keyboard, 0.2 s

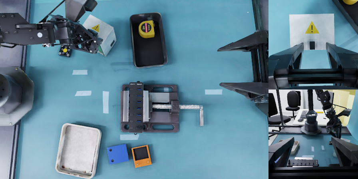R 184 484 155, -100 -3 0, 0 -3 100, 70. L -162 676 325, 27 87 42, 85 -1 -53, 40. Camera 806, -3 98 22, 100 3 0

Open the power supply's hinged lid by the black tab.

L> d1 f2 w1
